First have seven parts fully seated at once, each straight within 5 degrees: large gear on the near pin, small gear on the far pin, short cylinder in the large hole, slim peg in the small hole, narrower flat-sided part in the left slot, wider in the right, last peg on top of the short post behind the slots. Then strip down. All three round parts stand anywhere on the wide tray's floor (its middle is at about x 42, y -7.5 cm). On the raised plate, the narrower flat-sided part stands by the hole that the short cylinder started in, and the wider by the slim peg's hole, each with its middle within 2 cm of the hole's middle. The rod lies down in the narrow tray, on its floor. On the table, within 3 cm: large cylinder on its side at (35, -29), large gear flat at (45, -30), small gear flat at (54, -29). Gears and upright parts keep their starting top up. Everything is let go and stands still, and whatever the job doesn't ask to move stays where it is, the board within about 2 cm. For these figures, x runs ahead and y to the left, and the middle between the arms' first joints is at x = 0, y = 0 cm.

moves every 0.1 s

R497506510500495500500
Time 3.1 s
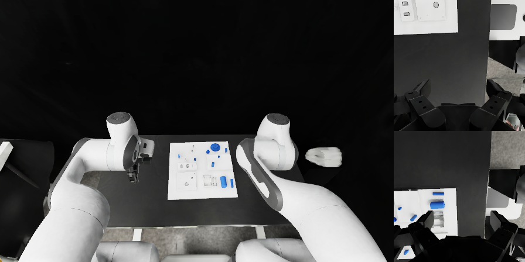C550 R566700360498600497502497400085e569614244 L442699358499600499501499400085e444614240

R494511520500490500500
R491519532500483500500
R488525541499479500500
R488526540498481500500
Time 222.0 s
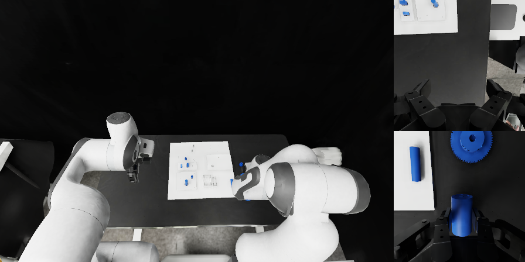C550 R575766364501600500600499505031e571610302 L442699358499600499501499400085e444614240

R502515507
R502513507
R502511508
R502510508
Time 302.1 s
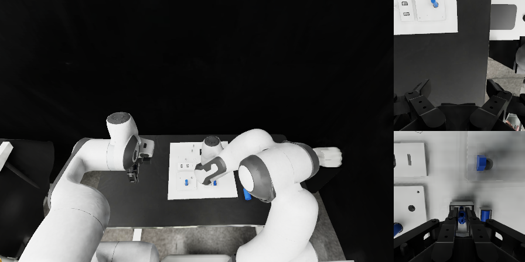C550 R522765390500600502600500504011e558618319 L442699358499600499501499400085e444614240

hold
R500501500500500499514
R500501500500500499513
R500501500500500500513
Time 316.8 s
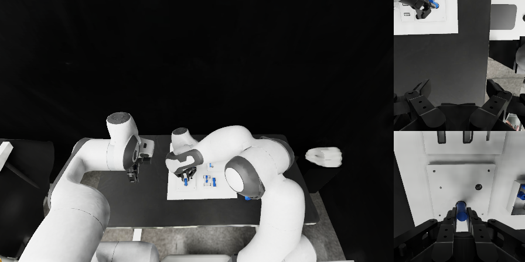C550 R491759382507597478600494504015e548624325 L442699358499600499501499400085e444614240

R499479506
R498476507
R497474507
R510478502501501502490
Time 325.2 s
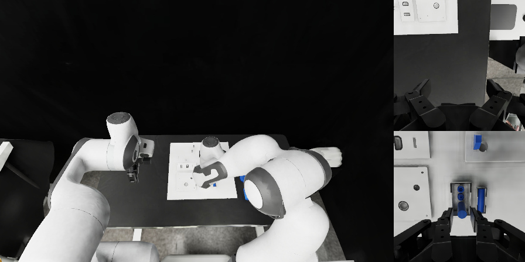C550 R521755381503600500600497502028e559612307 L442699358499600499501499400085e444614240

R501454492
R507444497
R512435502499499502500
R517433506
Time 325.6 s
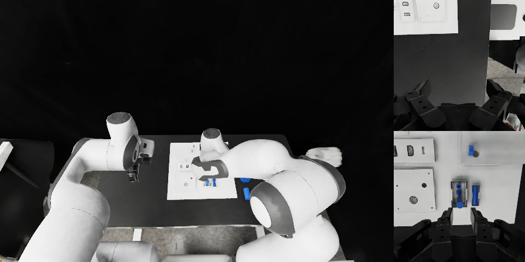C550 R522741382503600500600497502028e560609296 L442699358499600499501499400085e444614240

R521435509500499503500
R520447507
R516460504
R509477499498499502500
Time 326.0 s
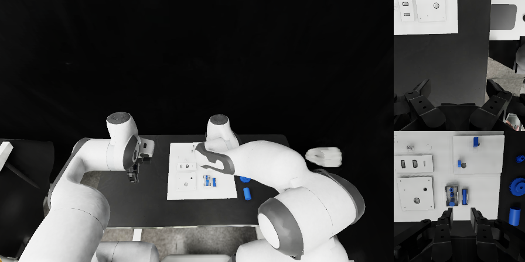C550 R528725387503600502600497501028e562607286 L442699358499600499501499400085e444614240

R503489496498498502500
R500497494498498502500
R500499494497498502500
R500499493497498502500
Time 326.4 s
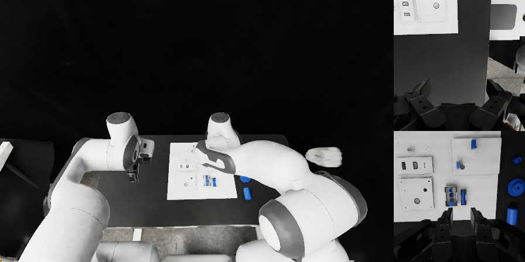C550 R528723387503600502600497501028e562607285 L442699358499600499501499400085e444614240

R500499493497498502500
R500499495498499502500
R500498497
R500498498
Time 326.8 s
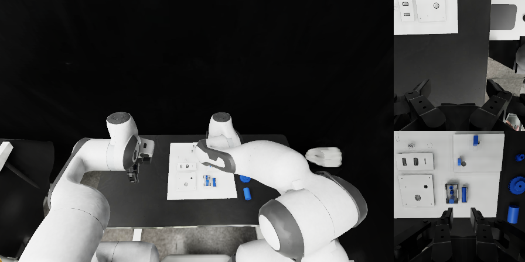C550 R528724386501600500600499503028e562607285 L442699358499600499501499400085e444614240

R500498499
R500498499
hold
hold
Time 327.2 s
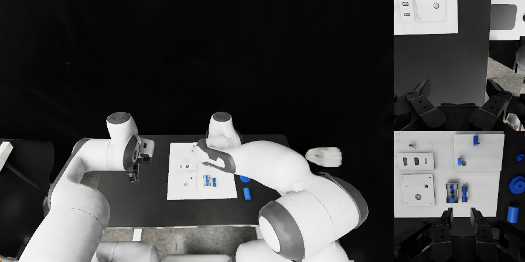C550 R528723386501600500600499503028e562607285 L442699358499600499501499400085e444614240

hold
hold
hold
hold
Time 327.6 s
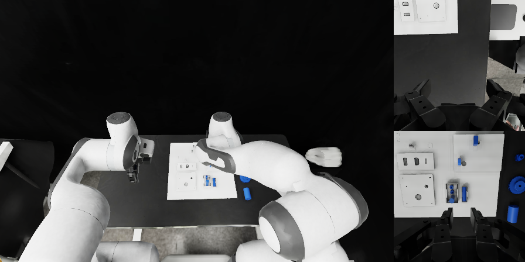C550 R528723386501600500600499503028e562607285 L442699358499600499501499400085e444614240

hold
hold
hold
hold
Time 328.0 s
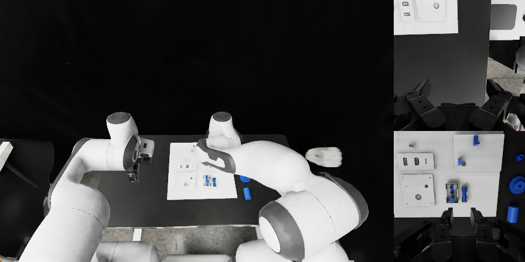C550 R528723386501600500600499503028e562607285 L442699358499600499501499400085e444614240

hold
hold
hold
hold
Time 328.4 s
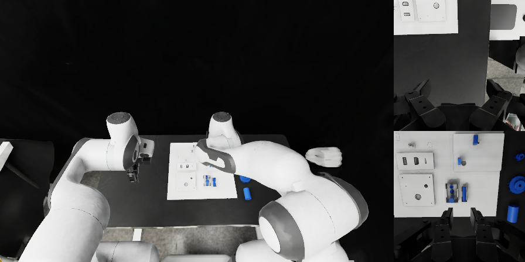C550 R528723386501600500600499503028e562607285 L442699358499600499501499400085e444614240

done
